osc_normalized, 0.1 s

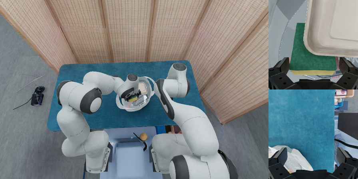R 322 -253 286, -5 0 -100, -100 0 5, 85. L 408 -12 78, 0 -1 -100, 42 -91 1, 85. Camera -134 -8 1198, 49 -1 -87, 0 -100 2

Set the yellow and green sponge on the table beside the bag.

[0.000, 0.000, 0.000, 0.000, 0.000, 0.000, -1.00, 0.000, 0.000, 0.000, 0.000, 0.000, 0.000, -0.91]
